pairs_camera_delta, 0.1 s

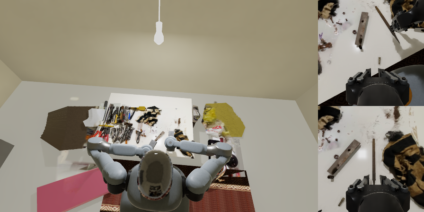R 92 339 1396, 1 25 97, 100 8 -3, 29. L -41 400 1342, 16 29 94, 85 45 -28, 20. Camera 1376, 1 -56 -83

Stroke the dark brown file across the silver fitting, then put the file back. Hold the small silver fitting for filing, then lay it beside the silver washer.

R: position x=+0 y=+0 z=+0 grip=-1 | L: position x=+9 y=+1 z=+3 rotation rx=-0.2 ry=+1.5 rz=+2.0
